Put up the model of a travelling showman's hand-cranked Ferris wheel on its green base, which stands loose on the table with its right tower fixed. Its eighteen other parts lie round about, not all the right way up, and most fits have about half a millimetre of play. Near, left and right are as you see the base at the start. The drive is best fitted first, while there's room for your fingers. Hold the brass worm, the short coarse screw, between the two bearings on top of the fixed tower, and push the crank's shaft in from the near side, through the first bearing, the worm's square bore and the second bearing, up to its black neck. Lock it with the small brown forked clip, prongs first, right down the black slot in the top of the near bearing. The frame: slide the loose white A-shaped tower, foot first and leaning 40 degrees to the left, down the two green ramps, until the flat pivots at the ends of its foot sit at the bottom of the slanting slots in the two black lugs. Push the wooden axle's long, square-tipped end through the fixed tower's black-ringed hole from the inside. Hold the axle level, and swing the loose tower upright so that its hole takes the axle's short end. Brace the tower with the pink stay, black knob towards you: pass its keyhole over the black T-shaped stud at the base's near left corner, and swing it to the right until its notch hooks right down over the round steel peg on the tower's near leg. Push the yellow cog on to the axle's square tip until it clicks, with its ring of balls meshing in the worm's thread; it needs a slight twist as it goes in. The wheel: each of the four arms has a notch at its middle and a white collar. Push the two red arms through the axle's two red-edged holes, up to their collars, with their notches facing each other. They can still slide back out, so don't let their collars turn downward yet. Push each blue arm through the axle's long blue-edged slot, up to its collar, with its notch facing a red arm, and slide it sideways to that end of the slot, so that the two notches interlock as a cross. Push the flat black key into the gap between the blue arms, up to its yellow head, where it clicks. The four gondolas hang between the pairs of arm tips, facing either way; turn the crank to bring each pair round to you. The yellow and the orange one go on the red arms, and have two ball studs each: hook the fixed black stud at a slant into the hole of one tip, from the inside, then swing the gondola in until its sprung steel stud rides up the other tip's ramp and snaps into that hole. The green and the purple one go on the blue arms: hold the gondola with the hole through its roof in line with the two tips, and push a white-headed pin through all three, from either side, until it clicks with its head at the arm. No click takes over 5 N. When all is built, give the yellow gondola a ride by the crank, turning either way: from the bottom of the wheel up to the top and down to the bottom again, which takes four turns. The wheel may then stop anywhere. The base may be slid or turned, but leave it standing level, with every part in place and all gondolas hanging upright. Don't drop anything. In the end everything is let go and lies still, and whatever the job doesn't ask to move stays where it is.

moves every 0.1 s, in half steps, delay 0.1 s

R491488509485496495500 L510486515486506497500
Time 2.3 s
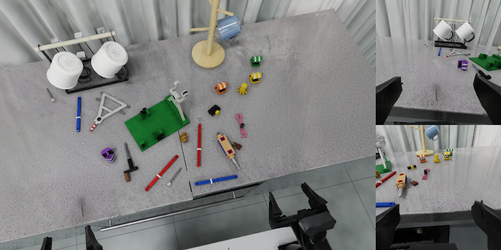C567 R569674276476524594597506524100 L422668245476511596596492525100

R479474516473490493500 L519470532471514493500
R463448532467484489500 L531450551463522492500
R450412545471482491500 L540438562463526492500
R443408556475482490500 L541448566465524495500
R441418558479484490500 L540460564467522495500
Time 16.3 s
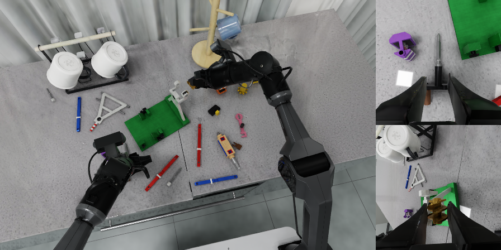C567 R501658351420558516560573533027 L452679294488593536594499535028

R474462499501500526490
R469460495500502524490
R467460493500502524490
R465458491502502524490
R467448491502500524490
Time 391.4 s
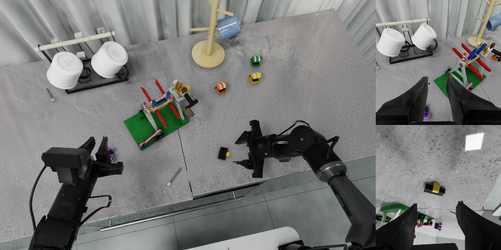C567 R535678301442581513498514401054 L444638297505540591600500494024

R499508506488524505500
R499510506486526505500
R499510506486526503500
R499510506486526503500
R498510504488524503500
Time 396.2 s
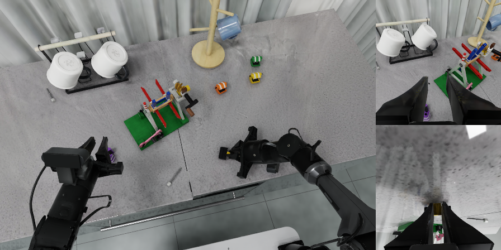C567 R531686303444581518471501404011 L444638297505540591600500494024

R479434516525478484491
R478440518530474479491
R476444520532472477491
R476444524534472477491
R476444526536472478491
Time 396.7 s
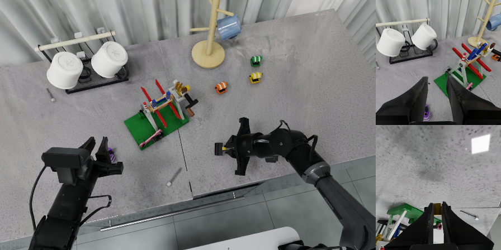C567 R526676304451585520491518402011 L444638297505540591600500494024

R477444528538474478491
R477444528538474478491
R475444531540474478491
R475444533540474478491
R475444537540472478491
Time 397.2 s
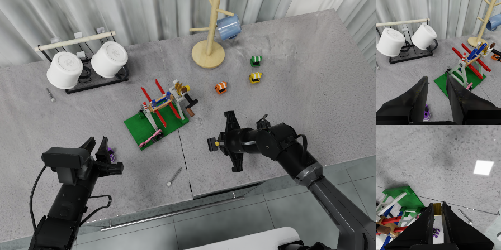C567 R520668307458587527517537409011 L444638297505540591600500494024

R476446539542472476491
R474446539542470476491
R474446539544470476491
R472444541544470478491
R472442541546470477491
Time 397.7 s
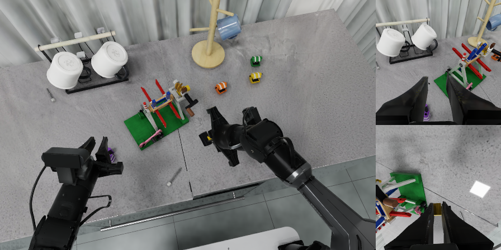C567 R515661309465586536543549424011 L444638297505540591600500494024

R472440543546470479491
R472440543548470479491
R470438543548468479491
R468436543550468479491
R468432545550468479491
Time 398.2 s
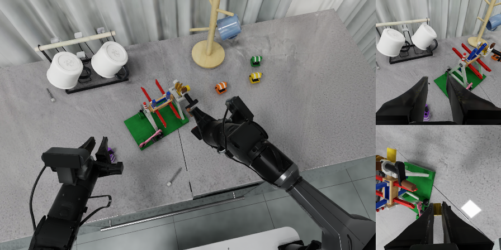C567 R509656312469584545567553448011 L444638297505540591600500494024

R466430545550468481491
R464428548552468481491
R464426548552466481491
R462424548555466483491
R462422546555466485491
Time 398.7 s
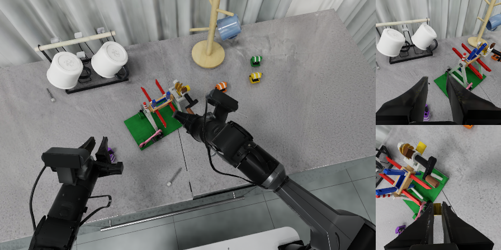C567 R503652316470579554584548476011 L444638297505540591600500494024

R460420546555466485491
R460416546555464485491
R458414546555464485491
R458414544557464484491
R458414542557464484491
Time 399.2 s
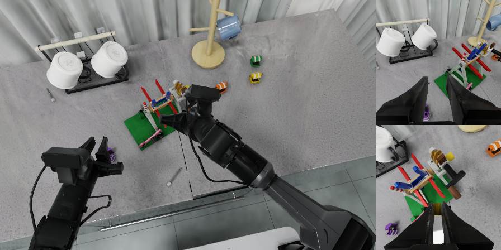C567 R496648321467572561593536507011 L444638297505540591600500494024

R458412542557464484491
R458410542557464486491
R458406542557462486491
R458406540555464489491
R469410533548472493491
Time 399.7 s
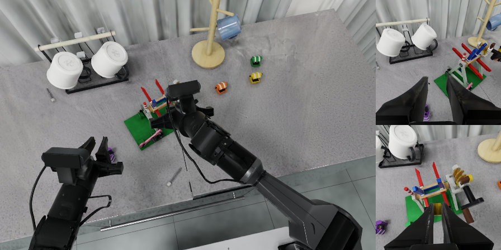C567 R488645326462565566592517536011 L444638297505540591600500494024

R473416531544476498491
R475418529542478500491
R475418529540480502491
R480424526535486507491
R486430523531490511491
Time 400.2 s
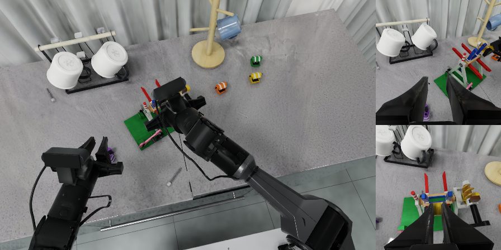C567 R483644329458561567586503551011 L444638297505540591600500494024

R490432523527494513491
R492436523527494513491
R494438523525496512491
R496434520525496512491
R496428518525496512491
